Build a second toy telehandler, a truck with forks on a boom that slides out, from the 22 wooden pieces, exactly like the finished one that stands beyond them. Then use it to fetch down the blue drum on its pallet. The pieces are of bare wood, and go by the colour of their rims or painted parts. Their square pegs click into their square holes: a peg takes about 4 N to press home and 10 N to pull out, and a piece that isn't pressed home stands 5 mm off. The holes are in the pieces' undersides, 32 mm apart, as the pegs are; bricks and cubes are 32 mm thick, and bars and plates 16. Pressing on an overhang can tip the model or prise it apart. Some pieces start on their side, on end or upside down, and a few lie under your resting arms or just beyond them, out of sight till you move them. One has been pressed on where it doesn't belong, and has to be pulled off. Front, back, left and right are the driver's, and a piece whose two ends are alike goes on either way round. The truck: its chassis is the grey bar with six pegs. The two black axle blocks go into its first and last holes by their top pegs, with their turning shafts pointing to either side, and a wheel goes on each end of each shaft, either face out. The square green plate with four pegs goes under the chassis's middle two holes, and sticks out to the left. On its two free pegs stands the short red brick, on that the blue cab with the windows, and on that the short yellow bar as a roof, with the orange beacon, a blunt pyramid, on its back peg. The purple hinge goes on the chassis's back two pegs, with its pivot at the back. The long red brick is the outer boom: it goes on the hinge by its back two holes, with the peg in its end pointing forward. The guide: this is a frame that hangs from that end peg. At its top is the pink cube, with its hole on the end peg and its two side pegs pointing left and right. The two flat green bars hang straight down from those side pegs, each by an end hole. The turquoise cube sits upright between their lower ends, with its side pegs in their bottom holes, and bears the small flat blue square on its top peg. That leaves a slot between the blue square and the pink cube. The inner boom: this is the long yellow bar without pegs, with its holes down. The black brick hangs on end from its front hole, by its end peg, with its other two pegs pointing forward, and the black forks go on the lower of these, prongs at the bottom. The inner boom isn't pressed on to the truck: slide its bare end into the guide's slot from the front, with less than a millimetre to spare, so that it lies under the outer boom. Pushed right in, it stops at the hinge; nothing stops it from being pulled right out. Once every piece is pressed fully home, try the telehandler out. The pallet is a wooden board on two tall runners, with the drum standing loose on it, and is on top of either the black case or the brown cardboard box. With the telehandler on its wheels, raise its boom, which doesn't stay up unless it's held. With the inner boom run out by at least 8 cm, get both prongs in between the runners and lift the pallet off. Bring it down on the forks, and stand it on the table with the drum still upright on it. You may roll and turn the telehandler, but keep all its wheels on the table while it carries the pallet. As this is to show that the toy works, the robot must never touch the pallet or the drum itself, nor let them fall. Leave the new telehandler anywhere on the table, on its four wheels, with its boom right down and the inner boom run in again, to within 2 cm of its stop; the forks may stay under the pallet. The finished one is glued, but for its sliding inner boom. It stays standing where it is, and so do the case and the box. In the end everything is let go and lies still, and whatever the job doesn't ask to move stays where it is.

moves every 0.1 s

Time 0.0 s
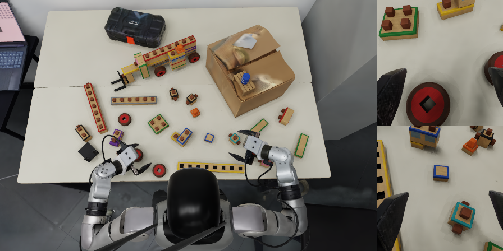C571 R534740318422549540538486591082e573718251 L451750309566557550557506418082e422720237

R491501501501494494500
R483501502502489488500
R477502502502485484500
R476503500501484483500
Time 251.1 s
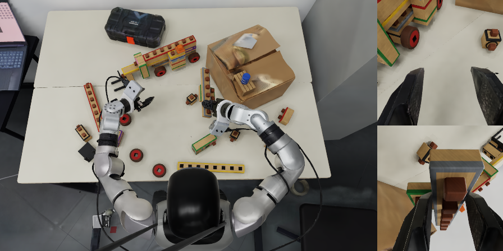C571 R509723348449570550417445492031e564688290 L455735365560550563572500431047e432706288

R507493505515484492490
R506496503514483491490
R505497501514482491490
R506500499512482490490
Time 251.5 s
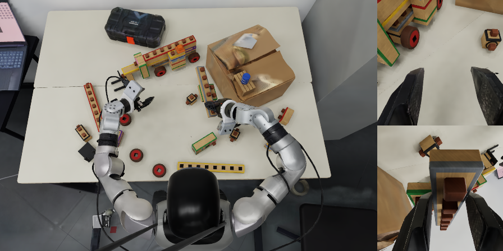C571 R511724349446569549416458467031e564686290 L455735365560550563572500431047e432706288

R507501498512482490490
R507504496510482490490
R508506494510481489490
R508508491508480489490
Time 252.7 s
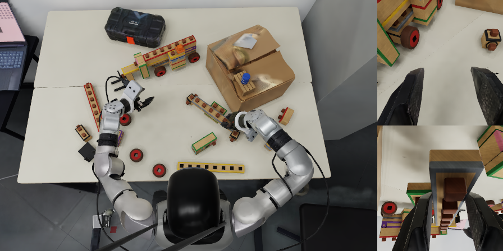C571 R525740337452583529442495419031e568685285 L455735365560550563572500431047e432706288

R508510494501494496490
R506507496501495497490
R504505497501496498490e498491500
R503504498501496498490e498490501
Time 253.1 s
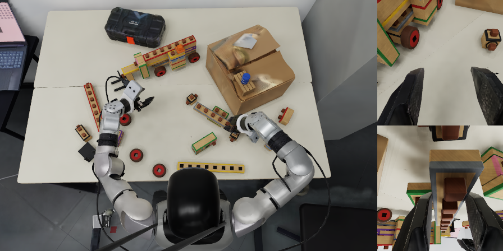C571 R528744335455586526448499414031e568685285 L455735365560550563572500431047e432706288

R503505496500497499490
R503507495499498499490
R502504498
R502502499501498499490
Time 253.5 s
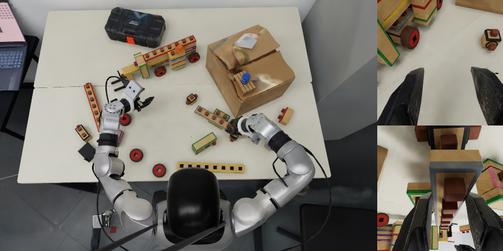C571 R530747334456587524450498414031e568684285 L455735365560550563572500431047e432706288

Re498493501
R499498501e497492502
R498498500
R497500499
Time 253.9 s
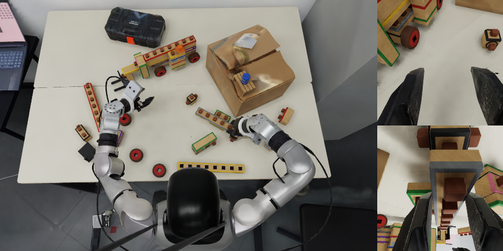C571 R531747333457588523451499413031e568682285 L455735365560550563572500431047e432706288

R496497502
R497497502
R498498501
R498498501
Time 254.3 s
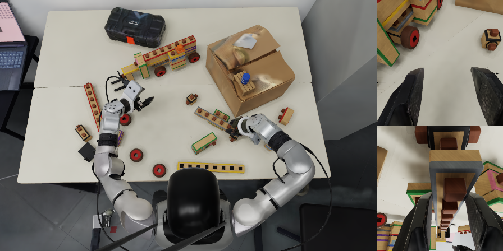C571 R530747333456587523451499413031e568682285 L455735365560550563572500431047e432706288

hold
hold
hold
hold
R501503499499499500490
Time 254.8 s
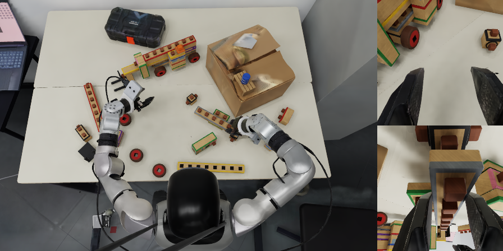C571 R530747333456587524451499413031e568682285 L455735365560550563572500431047e432706288

R502506499499498500490
R502505500
R502506499
R502506500
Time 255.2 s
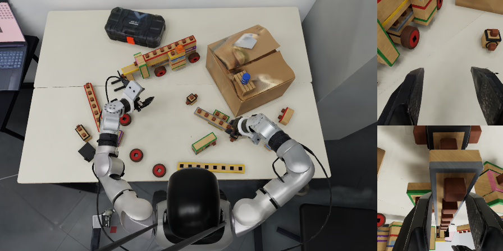C571 R529748333455586522452498412031e567682286 L455735365560550563572500431047e432706288

R502507500e496495504
R502506500e495493504
R503507499
R503510498
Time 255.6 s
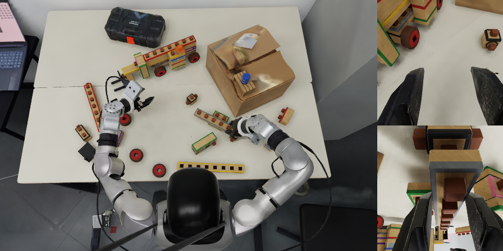C571 R530749333455587522453499412031e566681287 L455735365560550563572500431047e432706288

R502506500
R502504500
R502504498
R502504498
R502504498
R502504498
R502504498
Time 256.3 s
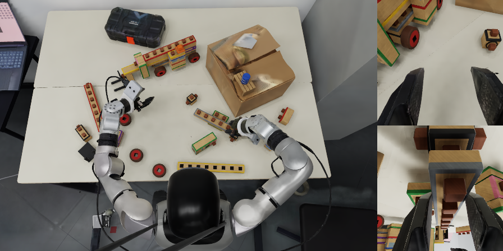C571 R529750334455586523453499412031e566681287 L455735365560550563572500431047e432706288

R502504498
R502503498
R503503498
R503502499
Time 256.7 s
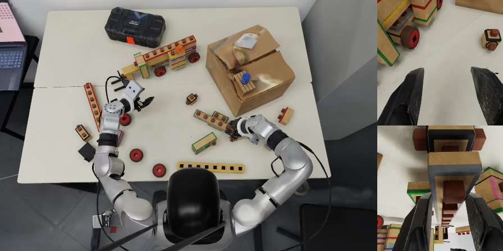C571 R529750333455586523453499412031e566682287 L455735365560550563572500431047e432706288

R502502499
R502501499
hold
R500497500501500502490
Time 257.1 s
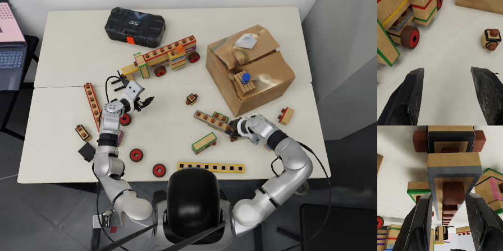C571 R529750333455586523453499412031e566682287 L455735365560550563572500431047e432706288

R500493500502501504490
R499493500502500504490
R494490503504499504490
R492491504504498503490
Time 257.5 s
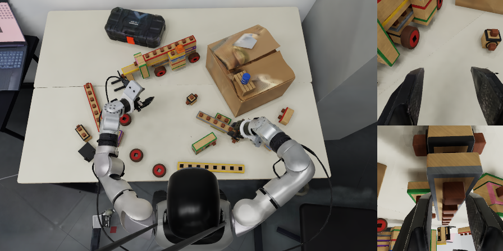C571 R532751332455586523451497413031e567682286 L455735365560550563572500431047e432706288

R493492504503498503490e498494501
R493492505503498502490e497494502
R494492505503499502490
R496495503
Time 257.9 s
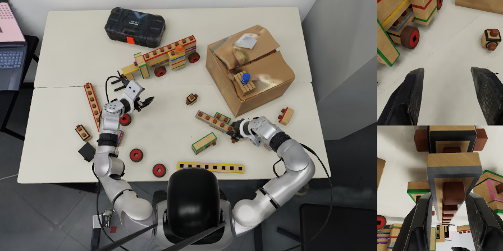C571 R531750332454586524452498412031e567681286 L455735365560550563572500431047e432706288

R496495502
R497497502
R499498502
hold
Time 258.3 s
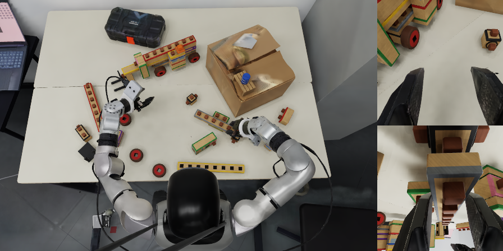C571 R530749333453585525452499412031e567680286 L455735365560550563572500431047e432706288

hold
hold
R500500500500500502490
R500500501501501505490
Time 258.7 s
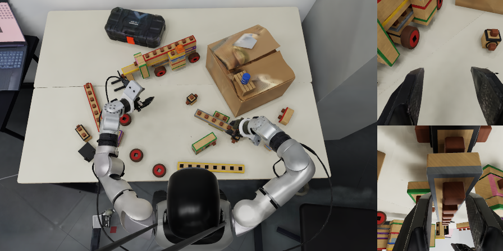C571 R530749333452584525452499412031e567680286 L455735365560550563572500431047e432706288

R500501500501501504490
R501502500
R500503500
R500505500
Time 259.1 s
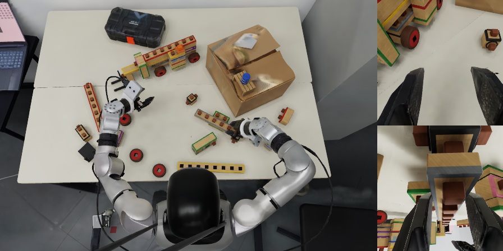C571 R530750333450582526452498412031e567681286 L455735365560550563572500431047e432706288

R500504500e496498504
R501504499e496497503
R502504498
R503504497
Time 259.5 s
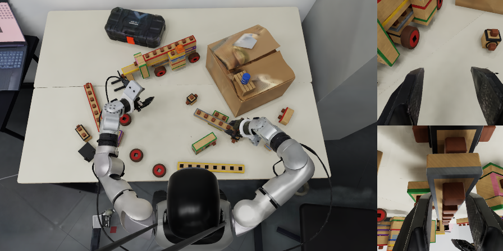C571 R529750334449582527452499412031e566681286 L455735365560550563572500431047e432706288

R503504497
R503504497
R503504497
R503504498
R503504498
R503504498
R502503498
R502503498
R502503498
R503499497499500500490
R503496496500500501490
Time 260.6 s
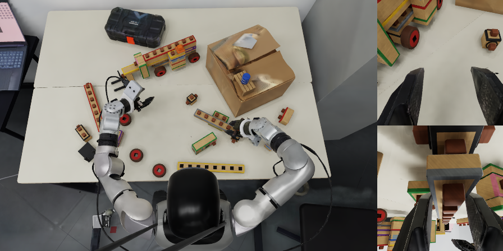C571 R530750334449582527452499412031e566681286 L455735365560550563572500431047e432706288

R504496495
R501496496
R498495499
R497494501502498502490
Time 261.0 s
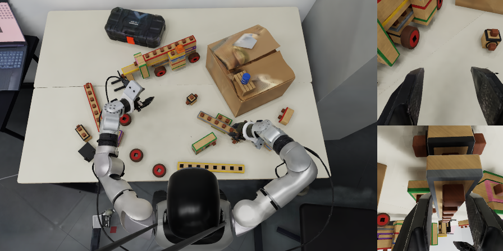C571 R532750331450583526450497414031e568680285 L455735365560550563572500431047e432706288

R496494503502498502490
R496494504502498501490
R496494504503498501490
R496495504503498501490
